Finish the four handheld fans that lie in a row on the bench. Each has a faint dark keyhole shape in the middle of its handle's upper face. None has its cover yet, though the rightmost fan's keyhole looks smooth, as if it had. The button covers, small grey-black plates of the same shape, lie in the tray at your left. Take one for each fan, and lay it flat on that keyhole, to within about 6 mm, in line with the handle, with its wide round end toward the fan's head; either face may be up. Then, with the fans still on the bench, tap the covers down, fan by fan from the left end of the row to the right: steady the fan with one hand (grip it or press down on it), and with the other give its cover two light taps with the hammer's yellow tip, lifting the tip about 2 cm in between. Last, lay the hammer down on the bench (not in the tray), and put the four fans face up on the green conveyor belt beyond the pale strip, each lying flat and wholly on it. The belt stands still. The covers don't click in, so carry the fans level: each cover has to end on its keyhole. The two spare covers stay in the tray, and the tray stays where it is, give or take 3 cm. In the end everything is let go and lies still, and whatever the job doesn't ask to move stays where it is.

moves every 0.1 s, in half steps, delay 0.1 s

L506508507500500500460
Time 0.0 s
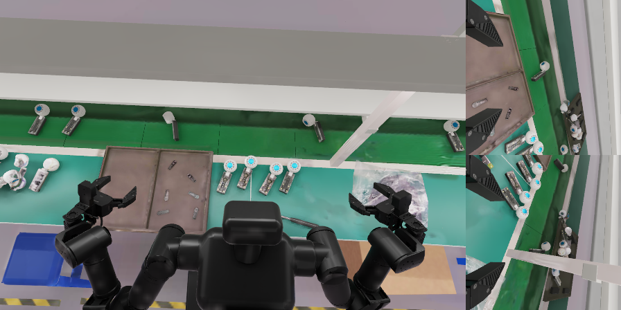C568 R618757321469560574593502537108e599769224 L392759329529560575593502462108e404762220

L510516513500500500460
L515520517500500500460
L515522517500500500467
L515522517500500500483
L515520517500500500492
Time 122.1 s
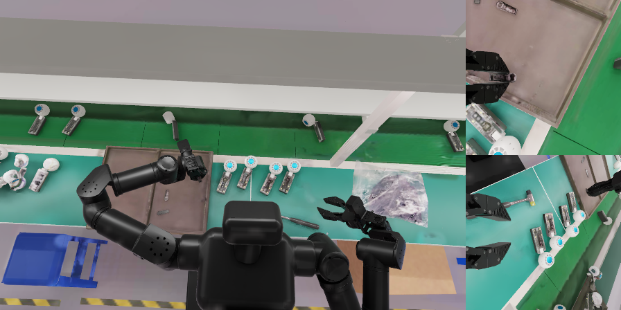C568 R590787308450576541564501576043e598745198 L457810347500600500593499536017e384723300

R484516491499492497500 L510498502500508500490
R482520491497492497500 L512498503502510501490
R480522490497490497500e516478498 L514496502502510501490
R478520491497488497500e518478499 L515496500502510501490
R479522489494490498500 L515498500500512500490
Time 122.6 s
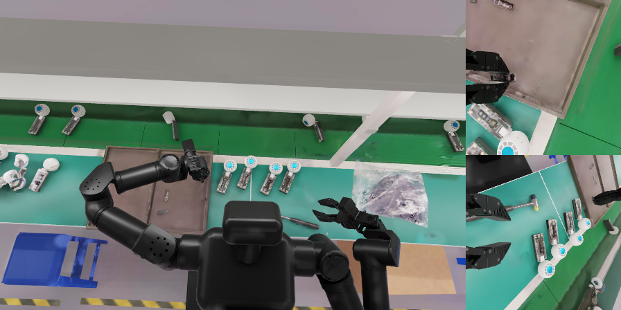C568 R586791307450578537559500581043e600743197 L460810347500600500596500529017e386723302

R480522492497490497500 L515498500500512500490
R478522491497490497500 L514496502502510501490
R484516491496492498500 L510496502502508501490
R484516491499492497500 L510498502500508500490
R482520491500492496500 L512498503500510500490
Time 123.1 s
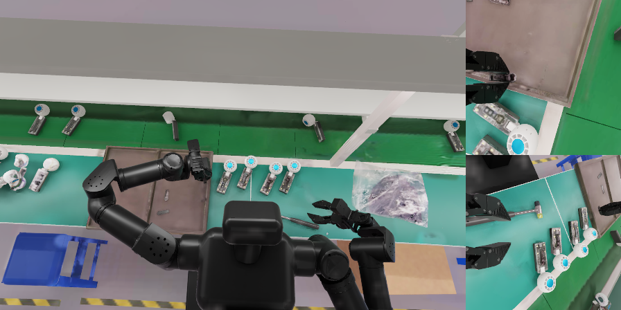C568 R582796305449580531552500585043e603740197 L464810346500600500598500520017e388723304

R479522489497490497500 L515498500502510501490e509486515
R476520490497490497500 L515496500502510501490e509486515
R478520491497490497500 L515496500502512501490
R476520490497488497500 L515498500500512500490
R478522491497488497500 L514498502500510500490
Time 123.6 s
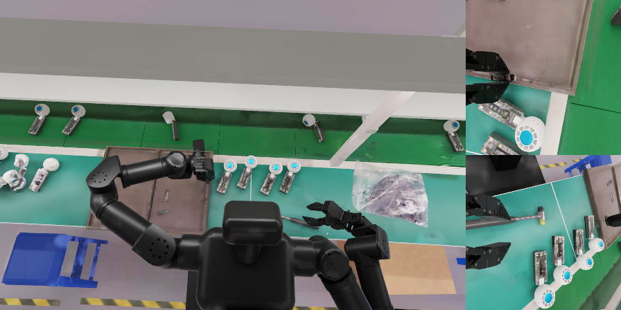C568 R577801303450583525545500589043e605738198 L467810345500600500599500511017e390721307

R484516491499492497500 L510496502503506499490
R484516491499494497500 L510496502503508499490
R482518491499492497500 L513498501500510500490
R478520491497490497500 L514498502500510500490
R479522489497490497500 L515496500502510501490
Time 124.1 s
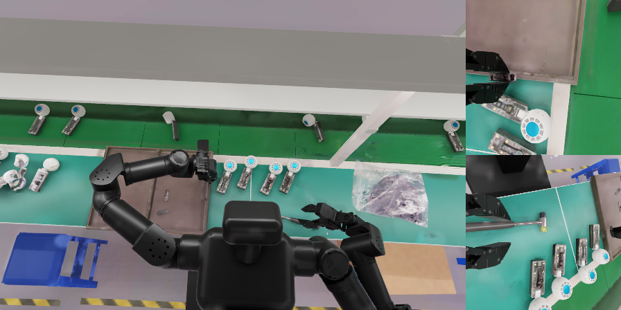C568 R573806301451585521538500592043e608737200 L470810345500600500600500503017e392721310

R479522489499490497500 L515496500502512501490
R479522489499490497500 L515498500502512501490e513486516
R479522489497490497500 L514498502502510501490e514486514
R484514491497492497500 L507496503502508501490
R491506496 L514498502500512500490
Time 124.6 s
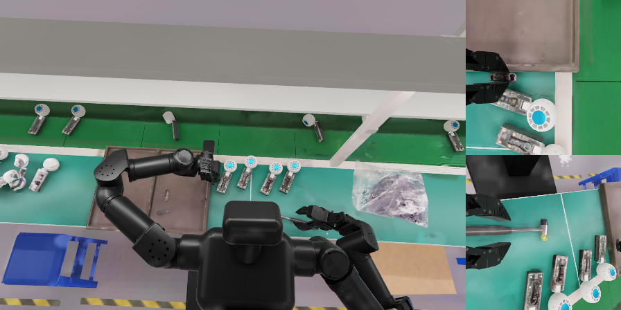C568 R568811298452587515530500595043e612736203 L474810344500600500600500493017e396720314

L523498501500516500490
L528496501502518501490
L523496501502518501490
L516496502503512499490
L514496503503510499490
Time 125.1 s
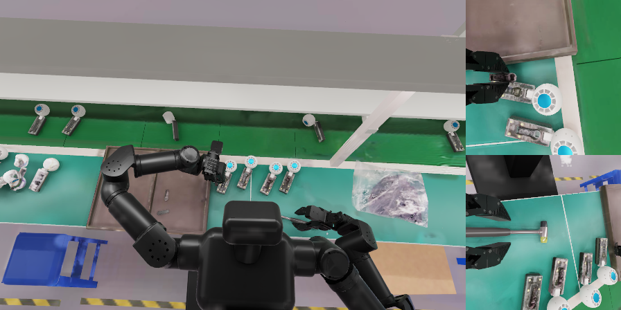C568 R568812298452587514530500596043e613736204 L479810343500600500598500480017e400719317

L517496501500512500490
L519496501502512501490
L516496502503510499490
L514496502501510498490
L513496505502508501490
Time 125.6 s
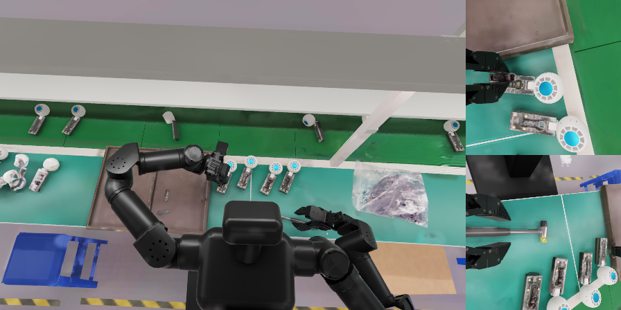C568 R568812298452587515530500596043e613736204 L483810342500600499595499470017e403719319

L513496505502508501490
L511496505502508501490
L507494505
L507498505
L505500504
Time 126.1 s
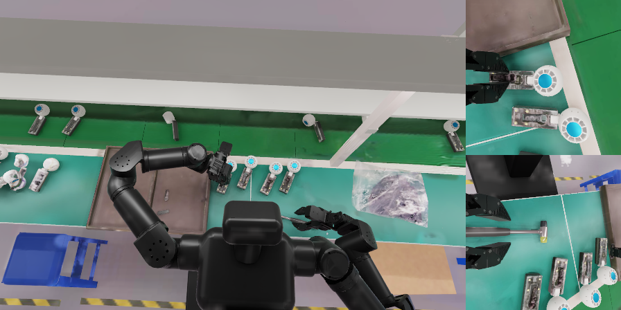C568 R568812298452587515530500596043e613736204 L485810342500600500594500465017e405719321

L506502502
L506504502
L506504502
L504502502
L502504501
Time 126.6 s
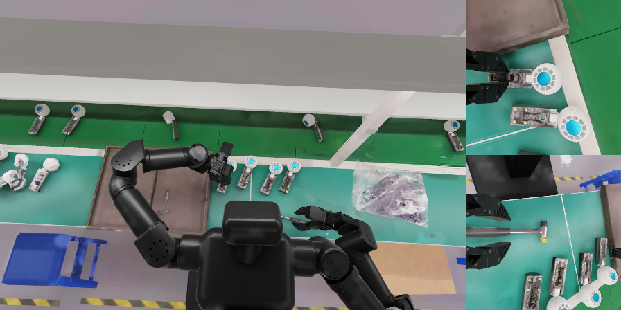C568 R568812298452587515530500596043e613736204 L486811342500600500594500465017e406719322

L502504501
L502504501
L501504503
Re493506497 L501506503
Re493508497 L501506503
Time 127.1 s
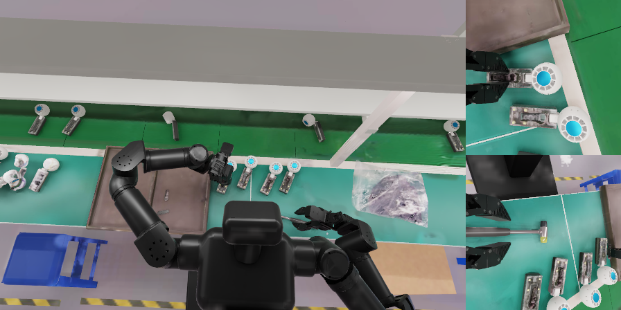C568 R568812298452587515530500596043e613736204 L486812342500600500594500465017e406720322

L501504503
L499504502
L500504500
hold
hold
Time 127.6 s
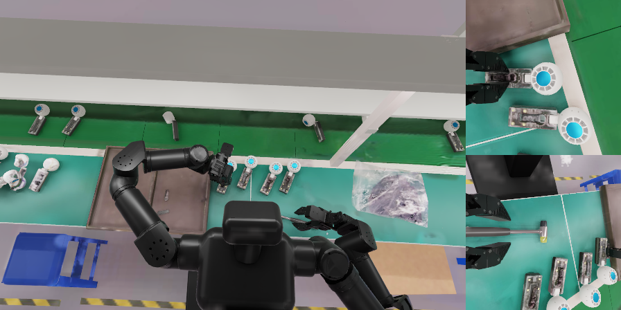C568 R568812298452587515530500596043e613737203 L486813342500600500594500465017e406720322

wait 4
L502502501
L502504501
L502506501
L499506502
L499504502
L500506500
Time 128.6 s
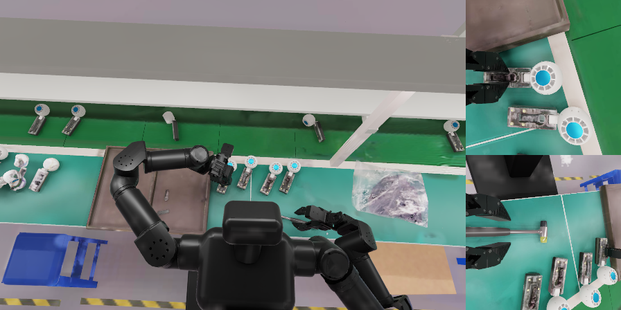C568 R568812298452587515530500596043e612737203 L487814342500600500594500465017e407721322

L500506500
L500504500
L499504502
L499506502
L498508499
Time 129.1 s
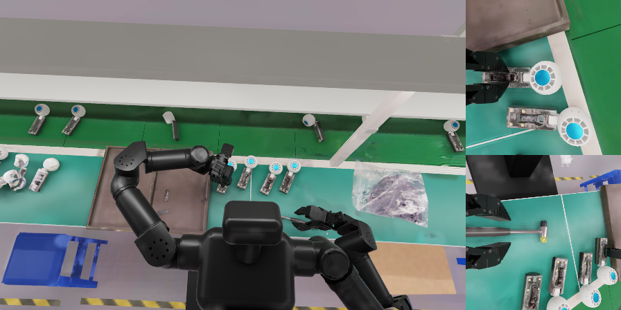C568 R568812298452587515530500596043e612737203 L487815343500600500594500465017e407721322

L498506499
L500506500
L500506500
L500506500
L500506500
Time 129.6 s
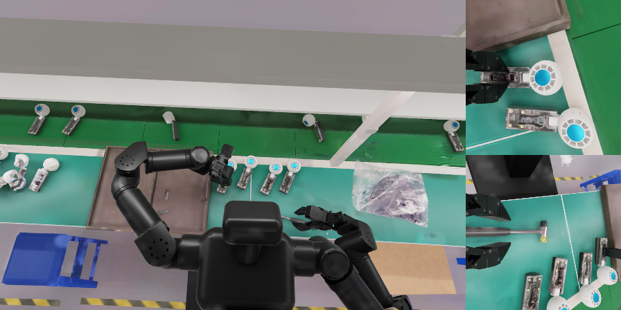C568 R568812298452587515530500596043e612737203 L487817342500600500594500465017e407722322

L499506502
L497508501
L500500500
hold
L498498499
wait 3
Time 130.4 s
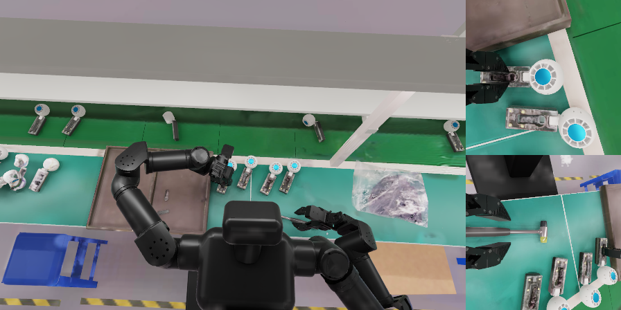C568 R568812298452587515530500596043e612737203 L487817342500600500594500465017e407722322

hold
R502502501500500500493
R502504501500500500493
R500504500500500500495
R500504500
R502506501
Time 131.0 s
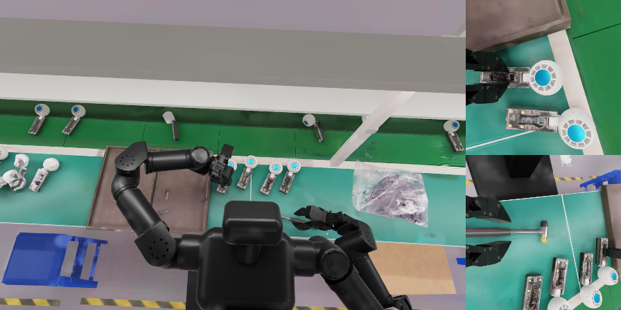C568 R568812298452587514530500596037e612737203 L487817342500600500594500465017e407722322

R502506501
R500506500
R500504500
R502504501
R502506501
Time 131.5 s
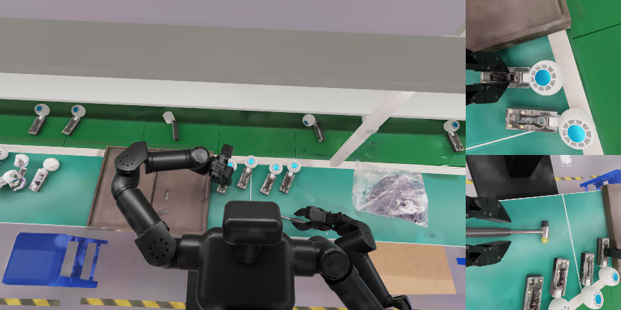C568 R568813298452587514530500596037e612737203 L487817342500600500594500465017e407722322

R502506501
R500504500
R501504503
R501506503
R501506503
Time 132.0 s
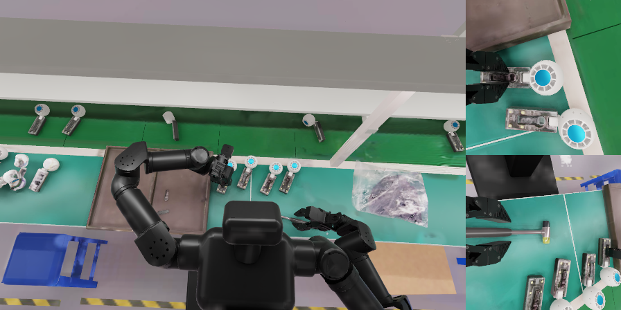C568 R568815298452587514530501596037e612737203 L487817342500600500594500465017e407722322

hold
R500504500
R500504500
R500506500
R502506501
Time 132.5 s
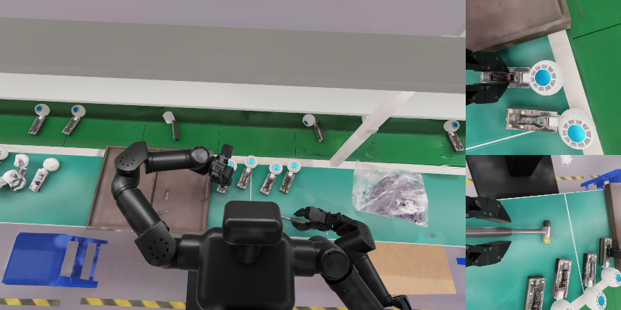C568 R568816298452587514530500596037e612737204 L487817342500600500594500465017e407722322

R502506501
hold
R499504502
R499504502
R499504502
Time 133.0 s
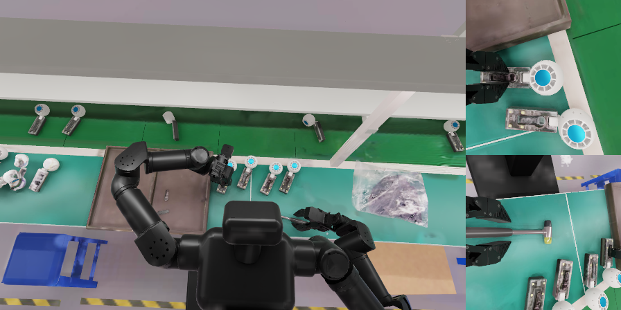C568 R568817298452587514530501596037e613738204 L487817342500600500594500465017e407722322

R501504503
R501506503
R502504501
R500504500
R502504501e494508500
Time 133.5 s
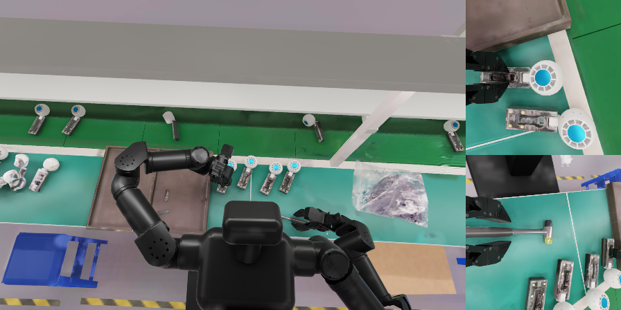C568 R568818298452587514530500596037e613738204 L487817342500600500594500465017e407722322

R500506500e494508500
R499504502
R499504502
R501504503
R501504503
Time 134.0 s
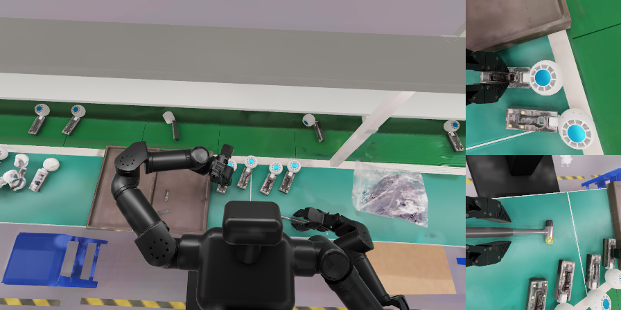C568 R568819298452587514530501596037e612739204 L487817342500600500594500465017e407722322

R502504501
R500506500
R500504500
R500504500
R501504503
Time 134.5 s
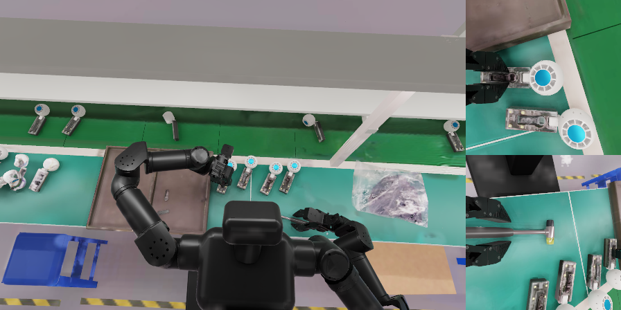C568 R568820298452587514530500596037e612739204 L487817342500600500594500465017e407722322

R501504503
R501504503
R500504500
R500504500
R502504501
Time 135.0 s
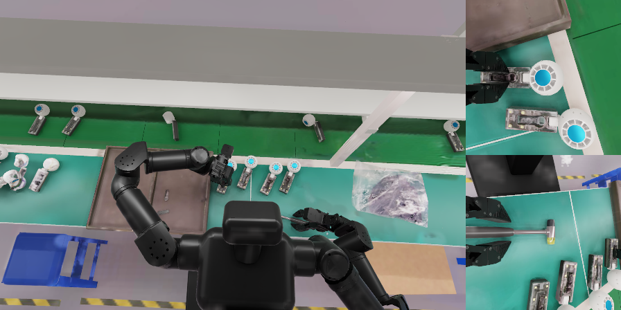C568 R568821298452587514530500596037e612739204 L487817342500600500594500465017e407722322

R502504501
R501504503
R499504502
R500500500
R500500500
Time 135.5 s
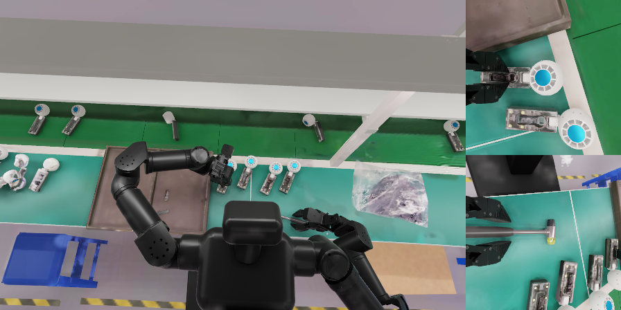C568 R568821298452587515529500596037e612740205 L487817342500600500594500465017e407722322

hold
hold
R500500500500500500493
R500498500500500500493
R500498500500500500465
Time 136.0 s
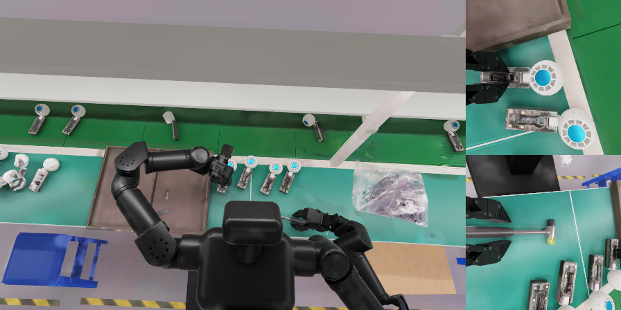C568 R568821298452587515529500596034e612740205 L487817342500600500594500465017e407722322

R502500501500500500468
R503502499500500500478
R502500501500500500479
R502500501500500500479
hold
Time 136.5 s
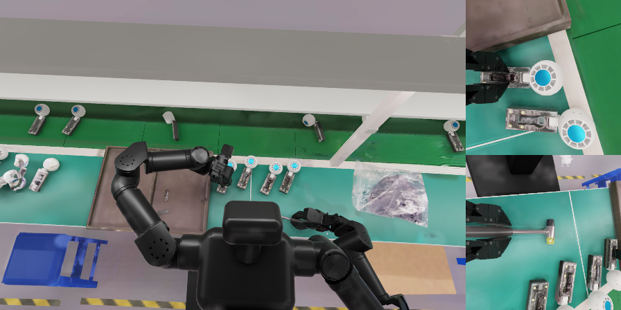C568 R568821298452586515529500596022e612739205 L487817342500600500594500465017e407722322

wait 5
R500488500 L500500500500500500514
R500476500 L500500500500500500508
R496468500 L500500500500500500505
R494466500
R494466500
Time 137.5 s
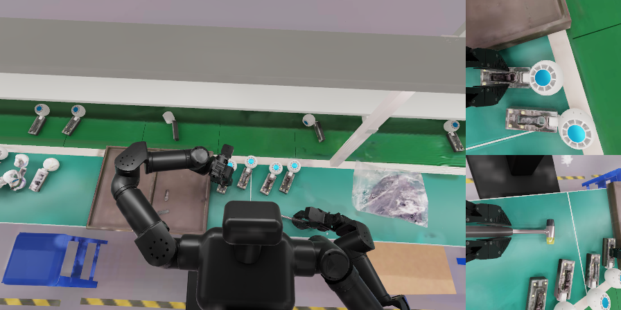C568 R569817298452587514530500596022e612739204 L487817342500600500594500465024e407722322

R488466502495502502490
R486468503490506504490
R481466509490504504490
R481466509490504504490 L500500500
R481466509490504504490 L500498500
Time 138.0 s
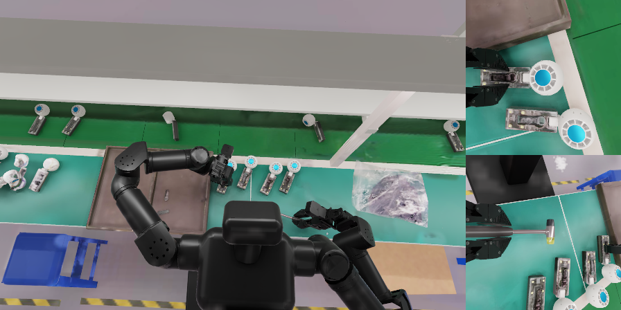C568 R567811298451587509534510594022e614741208 L487817342500600500594500465024e407722322

R471456512481508505490 L500484500
R460446514473512508490 L502472501
R457454519481508509490e529544597 L501476498499500493475
R464472520489506506490 L497486492495500485475
R466482514489504506490 L494492489493500484484
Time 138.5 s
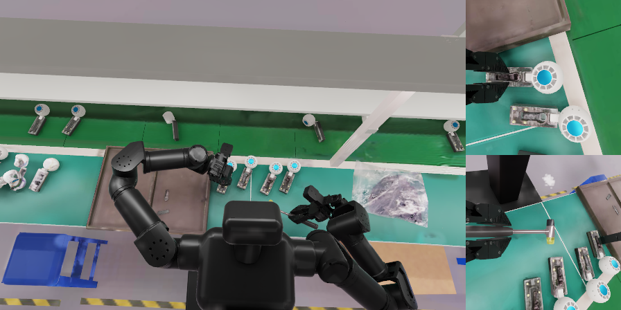C568 R561802300447585497542530586022e621749226 L486813341503600499594496465008e405720321

R465482512487504505490 L495492487495500485500
R476488510491502505490 L498496490496500488500
R476492512493502506490 L498498490496500490500
R470496505489504506490 L499498491496502488500
R466494510489504506490 L495500491495500487500
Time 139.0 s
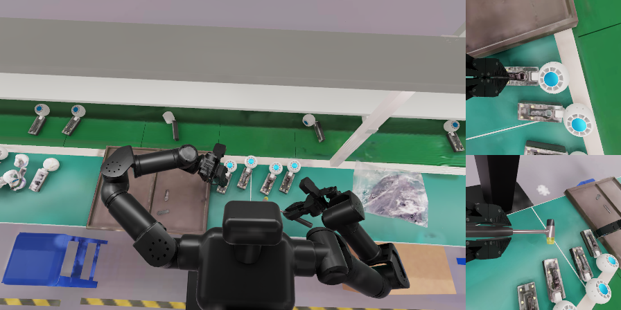C568 R555800302443582490545541579022e623754240 L485812339515599495592484465000e398720316

R467496512490506504490 L496500490495500487500
R476494516488508502490e546444577 L497500492495500487500
R472488516486510503490e537452578 L495500491495500487500
R465484518484510507490e525466575 L493502491495498487500
R463484517482510508490e511482567 L494502489495498487500
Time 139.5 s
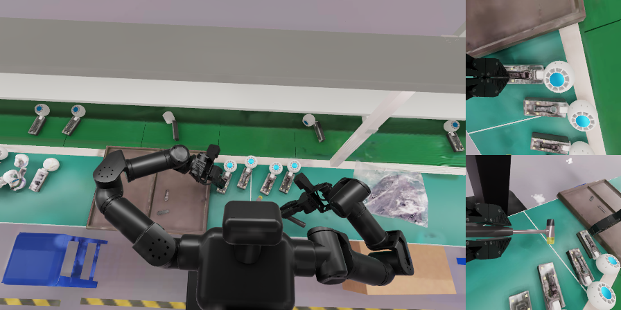C568 R548801303439578485546550573022e627750252 L484811336527596490590471466000e393721311

R465488518484508507490e501494556 L496502490495500487500
R470494516489506506490 L495500491495500487500
R468496509488506508490 L493500491495500487500
R466496508488506508490e507482529 L494502489495500487500e484514476
R466496508488506508490e511472531 L494502489495500487500e484516476
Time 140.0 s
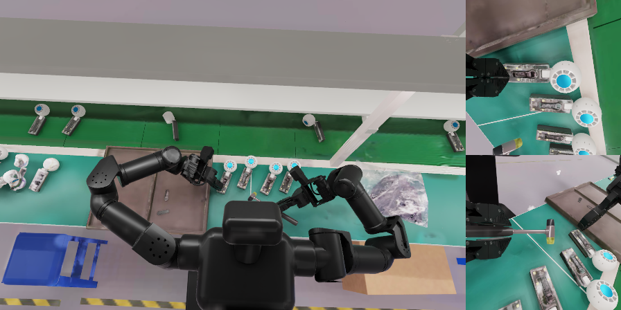C568 R539799307432571480548563561022e627749264 L483811333539591485585458468000e389723306

R474500506487506505490 L496502490495498485500
R470500505486506507490 L495502491495498487500
R466496508488506508490e499490528 L494506493497500492500
R465496507488506508490e504484528 L498512499
R471498507488504508490 L500514500
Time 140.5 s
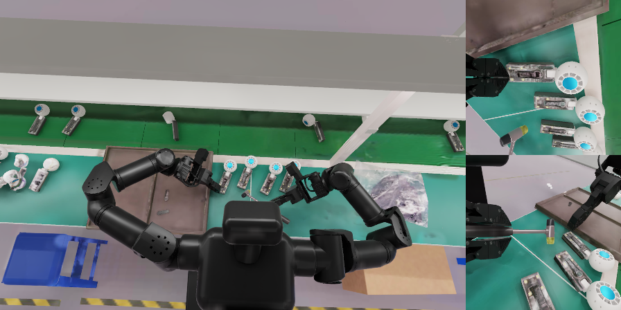C568 R532799309428565477548572550022e628746270 L481812331547587482581450469000e387725302

R469498507488504508490 L502514501
R465494505487506510490e493502521 L503514499
R465494505487506510490e496498520 L503512499
R470498505488506508490 L503512497
R466496508488506508490 L503512499
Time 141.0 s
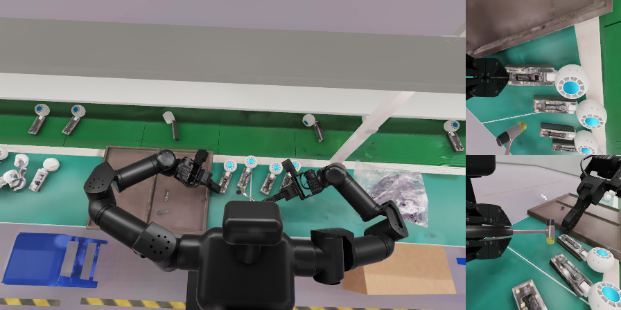C568 R525799311422557474546580539022e626747275 L481815331547587483581450469000e387726302

R465494507487506510490 L501512498
R465494507487506510490 L501512498
R466496508487506510490e489506515 L503508497
R466496508489506511490e491504516 L502506496
R468496509488506508490 L501506498
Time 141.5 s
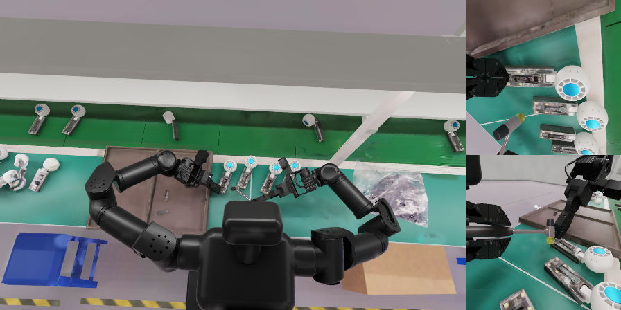C568 R518799314417549474542586528022e623750278 L482817331547586483581450469000e387727303

R466494508487506510490 L501506498
R468494509489506511490 L499506497
R470494509489506511490 L499506497
R469494511489504511490 L499506497
R471494512489504511490 L499506497
